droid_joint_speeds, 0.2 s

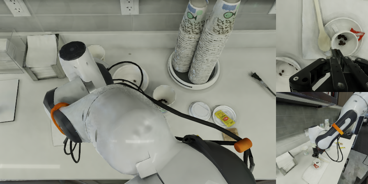R joints 29 31 7 -105 -7 137 20, 528 374 88, 0 -1 -100, -35 94 -1, 8. Camera 204 157 893, 44 7 -89, 14 -99 -1

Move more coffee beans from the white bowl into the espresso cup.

[0.12, 0.02, -0.01, -0.07, -0.01, 0.10, 0.21, 1.00]
